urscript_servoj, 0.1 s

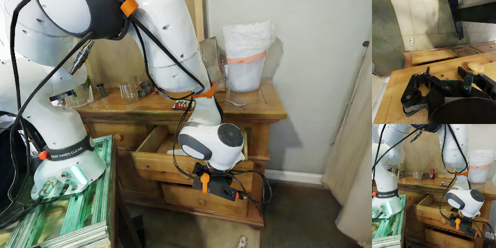R joints -48 49 23 -129 17 162 -98, 429 -88 -206, -1 46 -89, -80 54 28, 87. Camera 224 -584 354, 24 85 -47, 94 -32 -11
servoj([-0.8305, 0.8536, 0.4085, -2.2521, 0.2898, 2.8211, -1.7151])
rq_move(1)

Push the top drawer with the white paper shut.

servoj([-0.8286, 0.9180, 0.4537, -2.1839, 0.3117, 2.7960, -1.6896])
rq_move(0)
